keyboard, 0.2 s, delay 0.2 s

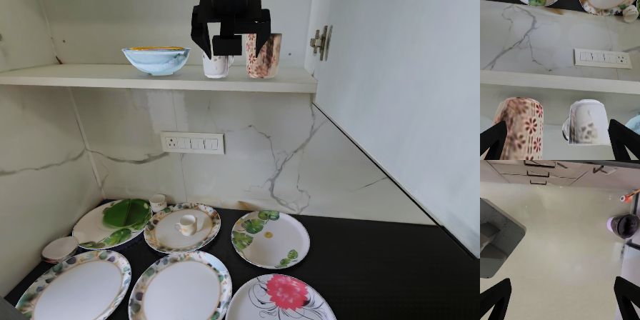R 403 227 -42, 20 96 18, 98 -18 -10, 89. L -14 27 514, 3 80 61, -100 2 3, 89. Base. Head 45 28. Camera 715, 0 46 89, 100 0 0

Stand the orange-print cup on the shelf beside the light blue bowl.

R> x1 L> a20 f54 w5 e3
